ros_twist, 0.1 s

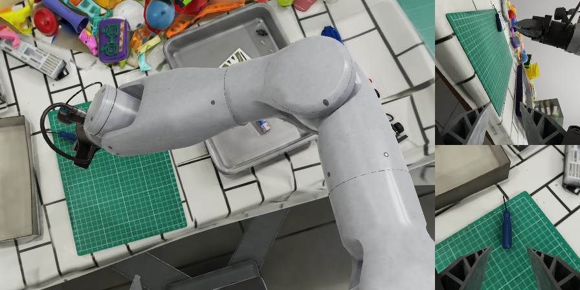R 423 147 70, 27 38 -89, 81 -59 0, 38. L 127 119 65, 92 -32 -24, 14 -31 94, 32. Camera 95 -18 1105, 22 -7 -97, -29 -96 0

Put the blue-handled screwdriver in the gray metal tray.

right_twist: {linear: {x: 0.001, y: 0.019, z: 0.004}, angular: {x: 0.00, y: 0.00, z: 0.00}}
right_gripper: {position: 0.036}
left_twist: {linear: {x: 0.000, y: 0.000, z: 0.000}, angular: {x: 0.00, y: 0.00, z: 0.00}}
left_gripper: {position: 0.031}
